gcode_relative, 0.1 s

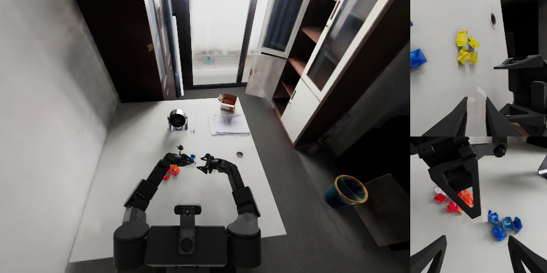R 516 -34 120, 33 88 -35, 94 -35 -1, 71. L 531 23 113, 13 -86 -49, -19 -50 84, 20. Camera -98 -53 1158, 63 -1 -77, -1 -100 1

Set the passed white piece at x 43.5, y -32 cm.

T1 G91 G1 X0.5 Y2.8 Z1.8 A0.0 B0.0 C0.0 S70.6
T2 G91 G1 X0.0 Y0.0 Z0.0 A0.0 B0.0 C0.0 S14.5
